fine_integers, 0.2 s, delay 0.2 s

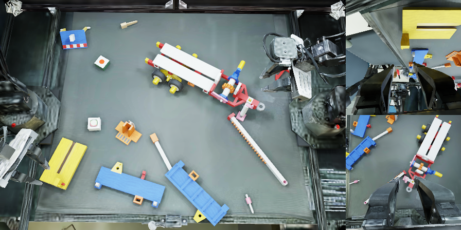R 1 -222 270, 1 60 -80, 100 0 1, 27. L -210 349 133, -28 -43 -86, 94 -32 -15, 35. Camera -362 5 993, 35 0 -93, 1 -100 0
135,-22155,26989,-18541,-18508,-6308,2654,-20964,34869,13301,22942,17189,-7467,3462

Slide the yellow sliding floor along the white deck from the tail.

125,-22155,26988,-18537,-18513,-6309,2640,-20363,35165,10631,23034,16661,-6674,3534
